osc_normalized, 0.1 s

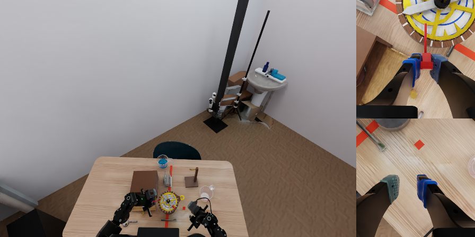R 194 -158 145, 35 35 -87, 73 -69 2, 24. L 257 83 150, 23 -50 -84, -88 -47 4, 12. Camera -54 -70 1204, 71 1 -71, 2 -100 1

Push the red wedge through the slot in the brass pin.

[0.000, 0.000, 0.000, 0.000, 0.000, 0.000, 0.49, 0.005, -0.006, 0.001, 0.008, -0.019, -0.109, 1.00]
